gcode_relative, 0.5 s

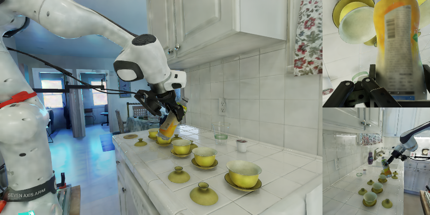R 513 -62 184, 54 40 -74, -10 90 42, 63. Camera 149 -623 280, 47 88 -9, 88 -47 -5

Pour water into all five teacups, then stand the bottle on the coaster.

G91 G1 X-12.3 Y-69.4 Z-16.2 A1.3 B8.2 C-5.6 S23.4
